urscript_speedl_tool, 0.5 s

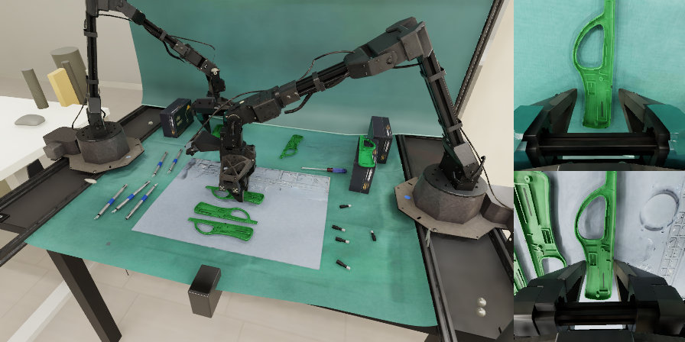R -44 468 587, 0 100 1, 25 -1 97, 31. L -144 478 951, 0 100 0, -99 0 12, 49. Camera 493, -1 57 82, 100 1 0

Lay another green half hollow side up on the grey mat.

speedl(in_tool([-0.001, -0.002, 0.000, 0.00, 0.00, 0.00]), a=5) # right
rq_move(173) # right
speedl(in_tool([0.000, 0.000, 0.000, 0.00, 0.00, 0.00]), a=5) # left
rq_move(58) # left
